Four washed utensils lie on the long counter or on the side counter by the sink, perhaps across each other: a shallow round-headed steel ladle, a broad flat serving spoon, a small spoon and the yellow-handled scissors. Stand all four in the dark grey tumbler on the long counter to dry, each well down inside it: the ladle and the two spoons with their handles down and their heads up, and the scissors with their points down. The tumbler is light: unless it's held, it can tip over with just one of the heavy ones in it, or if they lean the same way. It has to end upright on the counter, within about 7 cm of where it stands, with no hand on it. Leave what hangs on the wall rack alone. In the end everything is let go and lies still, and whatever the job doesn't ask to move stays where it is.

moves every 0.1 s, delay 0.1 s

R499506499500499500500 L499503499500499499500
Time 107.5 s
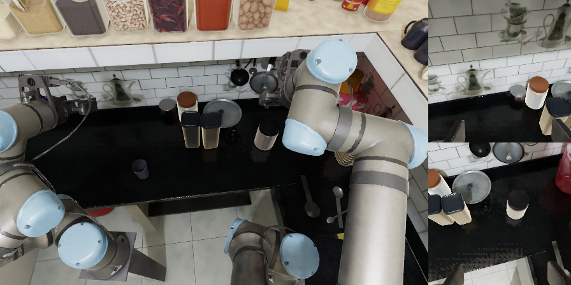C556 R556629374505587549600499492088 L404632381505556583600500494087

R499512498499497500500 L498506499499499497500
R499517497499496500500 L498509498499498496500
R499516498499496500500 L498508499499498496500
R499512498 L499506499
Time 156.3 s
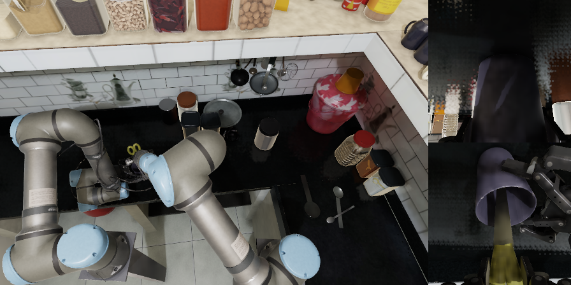C556 R411756401455574550417488445036 L413781396578549540454500589073

R499516502497500499490
R500515502497500500490
R500515502496500499490
R500515502496501499490
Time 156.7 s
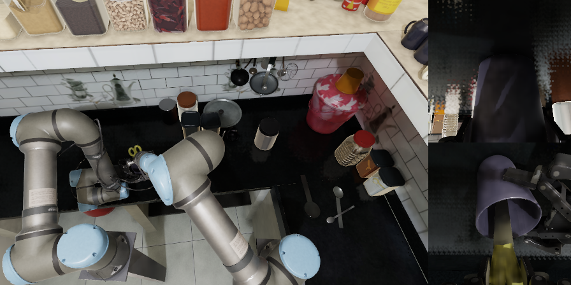C556 R411761402456576548417486446036 L413781396578549540454500589073

R500512502
R500509501
R500504501500500500518
R499502500500500500518
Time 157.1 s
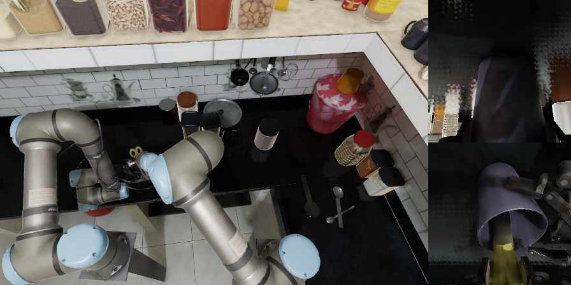C556 R411765402457578546417485447036 L413781396578549540454500589073

R499500500500500500518
R499500500500500500513
R500500500
hold
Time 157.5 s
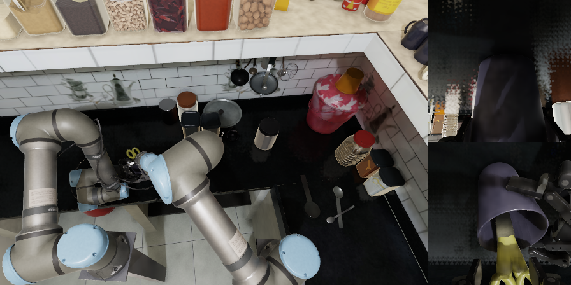C556 R411765402457578546417485447054 L413781396577549540454500589073

hold
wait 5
R506494494
R511488489
R518479482
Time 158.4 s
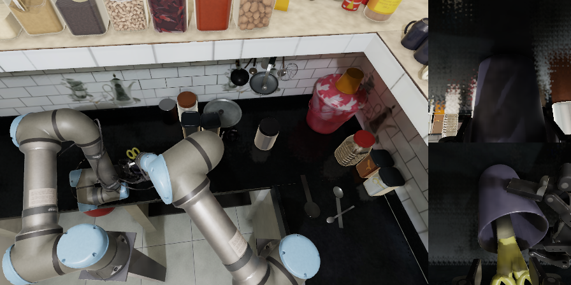C556 R412765401457578546416485447054 L413781396577549540454500589073

R520476480
R524473477500500501483
R526472476500500501483
R522475480500500501475
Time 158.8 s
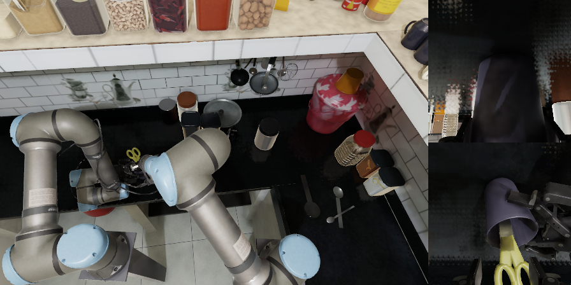C556 R419757393457578545417485447047 L413781396577549540454500589073

R517481485500500500489
R507490493501500500492
R503494498
R500498501
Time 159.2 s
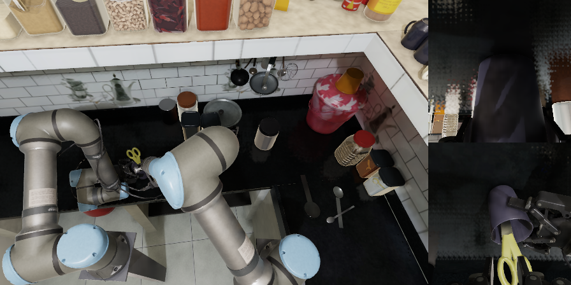C556 R424751388457578546417485447029 L413781396578549540454500589073

hold
hold
R505501504499502501500
R520506514497507502500
R542512528495516505500
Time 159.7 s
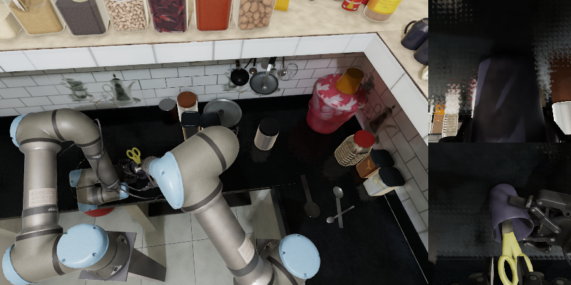C556 R426751388457578546416484448029 L413781396578549540454500589073

R566519540492525508500
R586523547491532511500
R602525548490537513500
R613525544490542514500
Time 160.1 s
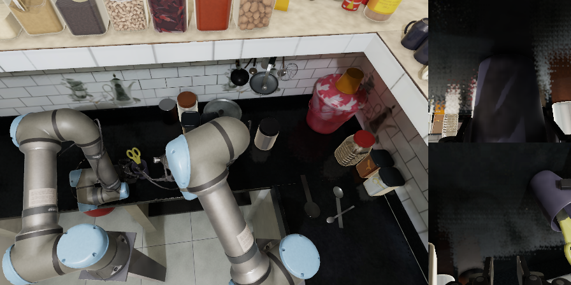C556 R450757402464578552407471479029 L413781396578549540454500589073

R621524536489545516500
R624521527490546517500
R622518516492546518500
R614514506494544518500
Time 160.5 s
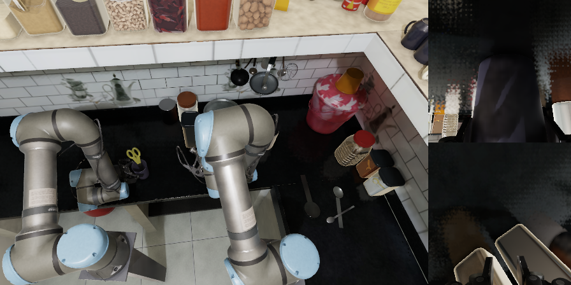C556 R494765412479579558418453534029 L413781396578549540454500589073

R604511498495542517500
R590507492496537515500
R573504490497531512500
R554502490499523509500
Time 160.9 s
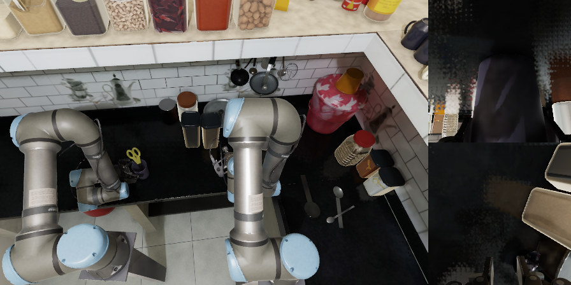C556 R530769410494579561456443569029 L413781396578549540454500589073

R533501493500515506500
R514501496500507503500
R503501499
hold
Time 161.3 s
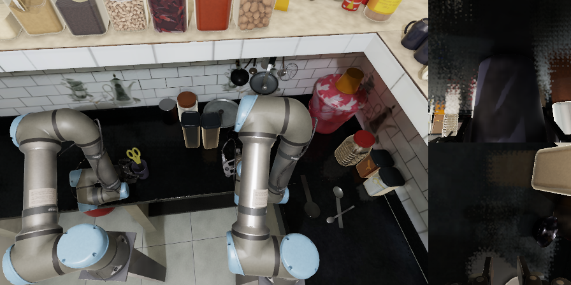C556 R542769408499579562473440576029 L413781396578549540454500589073

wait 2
R503500501500501501500
R512501501499505502500
R526503503499511505500
R540505503499518508500
